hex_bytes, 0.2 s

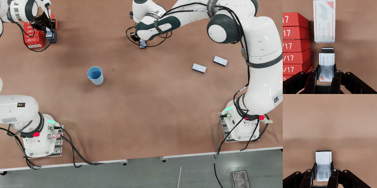R -5 1163 758, 1 100 0, 99 -1 12, 35. L -559 1111 799, 0 100 0, 99 0 12, 35. Camera 1184, -1 94 34, 100 1 0

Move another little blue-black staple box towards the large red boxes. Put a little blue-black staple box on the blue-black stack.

800800800800800800FFE800800800800800800FF0
